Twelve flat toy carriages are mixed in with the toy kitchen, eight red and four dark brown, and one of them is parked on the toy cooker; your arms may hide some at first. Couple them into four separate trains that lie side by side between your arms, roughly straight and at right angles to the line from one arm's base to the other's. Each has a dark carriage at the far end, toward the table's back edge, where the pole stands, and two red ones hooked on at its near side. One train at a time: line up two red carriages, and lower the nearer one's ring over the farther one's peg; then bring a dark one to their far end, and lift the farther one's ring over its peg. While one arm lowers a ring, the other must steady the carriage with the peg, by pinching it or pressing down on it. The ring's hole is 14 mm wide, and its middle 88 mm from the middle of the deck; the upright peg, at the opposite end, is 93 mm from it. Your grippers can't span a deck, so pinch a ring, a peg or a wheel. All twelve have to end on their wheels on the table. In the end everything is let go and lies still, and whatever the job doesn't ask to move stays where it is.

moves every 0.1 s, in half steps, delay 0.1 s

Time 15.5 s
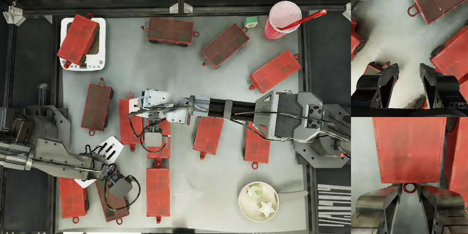C585 R480703273500600500600500499020 L438689237493600500560505580033

L451492625498382506500
L471492629498380506500
L497494630495378506500
L516494628493378505500
L545492625495380503500
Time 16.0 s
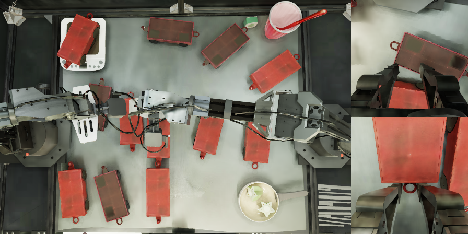C585 R480703273500600500600500499020 L431688265493599490470508595033

L562492626494382501500
L580492620494386501500
L591492619496388499500
L602494612494390498500
L611494610495394496500
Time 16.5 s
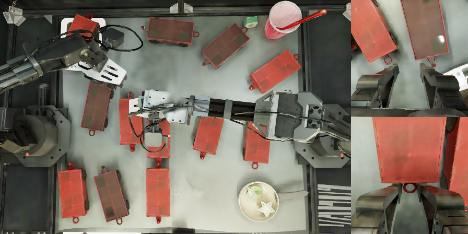C585 R480703273500600500600500499020 L445687293504599484406510532033

L619492604497396495500
L624492598499398494500
L629492591501402493500
L633490587502406494500
L632490578502410494500
